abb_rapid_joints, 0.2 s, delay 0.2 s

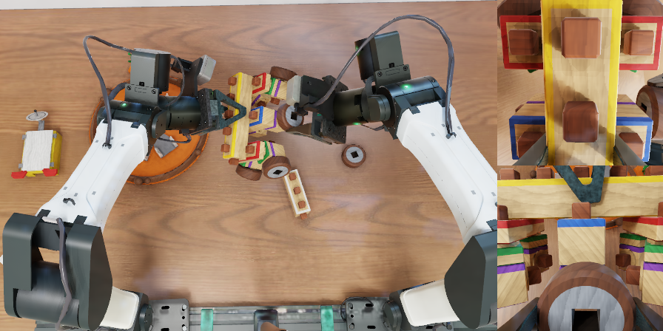R joints 14 95 75 -43 -44 -63, 344 -51 211, 17 75 -64, 98 -11 14, 51. L joints -12 95 65 -23 51 -25, 361 55 193, 24 -82 -52, -19 -56 81, 31. Camera 23 33 887, 32 0 -95, -1 -100 0
T_ROB_R: MoveAbsJ [14.0,94.7,74.7,-42.7,-43.6,-63.0], vmax, fine, tool0;
T_ROB_R: g_MoveTo 51.2;
T_ROB_L: MoveAbsJ [-12.2,95.2,64.9,-23.2,51.0,-24.8], vmax, fine, tool0;
T_ROB_L: g_MoveTo 31.2;

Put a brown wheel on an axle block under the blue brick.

T_ROB_R: MoveAbsJ [14.6,94.7,74.5,-42.5,-43.6,-62.8], vmax, fine, tool0;
T_ROB_R: g_MoveTo 10.1;
T_ROB_L: MoveAbsJ [-12.2,95.2,64.8,-23.2,50.7,-24.8], vmax, fine, tool0;
T_ROB_L: g_MoveTo 0.0;
